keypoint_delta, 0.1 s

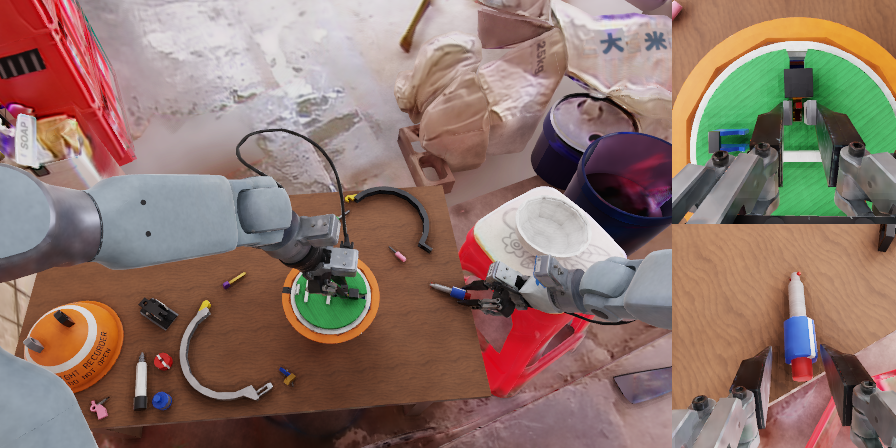R 274 911 348, -60 76 25, 38 -1 92, 34. L 15 815 321, 43 90 -5, -11 0 -99, 19. Camera 1381, 0 87 50, 100 0 0

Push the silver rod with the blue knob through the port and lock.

R496504503501500506498500497 L500505500502500518498500481
